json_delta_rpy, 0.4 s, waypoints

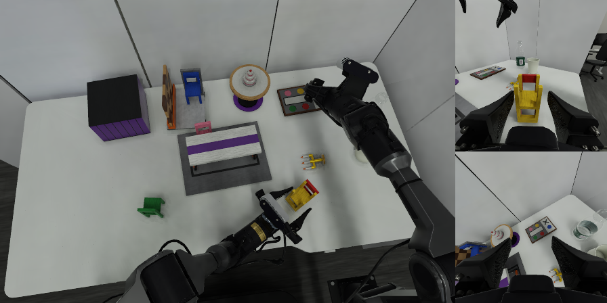R 480 -274 238, 74 -7 -67, -36 -89 -29, 76. L 252 -191 82, 49 -86 -16, -87 -49 1, 65. Camera 109 12 860, 36 -4 -93, -12 -99 0

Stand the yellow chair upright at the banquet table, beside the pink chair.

{"left": {"position": {"x": 3.4, "y": 0.1, "z": -2.8}, "rotation": {"roll": 0.7, "pitch": 0.3, "yaw": 0.5}}}
